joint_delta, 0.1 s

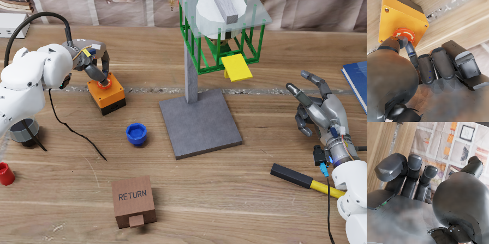R joints -49 -29 -21 -77 36 17 1, 659 -193 162, 51 85 12, -78 40 48, 96, tips -66 -105 238, -68 -224 234, -11 -127 172, 11 -127 167, 23 -134 139. L joints 2 38 61 -60 26 6 -19, 735 257 82, 1 -1 -100, 97 23 0, 0, tips -61 160 214, -64 166 216, -32 148 128, -13 150 125, 2 166 111. Camera -5 -6 892, 60 6 -80, 7 -100 -2

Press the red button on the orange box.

R500500500500500500500498 Lt500500500i500500500
